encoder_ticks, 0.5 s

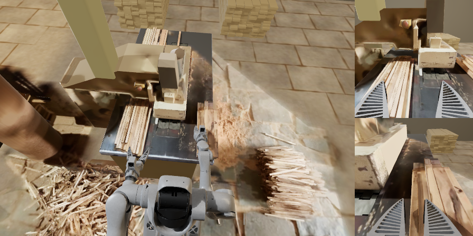R joints -55 5 -8 -122 -2 -61 -7, 621 -155 117, 82 2 -57, 2 -100 0, 43. L joints 128 -5 -7 -164 -4 17 -5, 338 266 248, 93 3 -36, 3 -100 0, 119. Camera -127 -5 1426, 53 2 -85, 8 -100 2
1422,2105,1957,665,2024,1349,1973,43,3508,1996,1965,183,1999,2236,1992,119

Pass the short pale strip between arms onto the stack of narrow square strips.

1446,2109,1960,692,2026,1345,1972,44,3508,1996,1965,183,1999,2236,1992,119
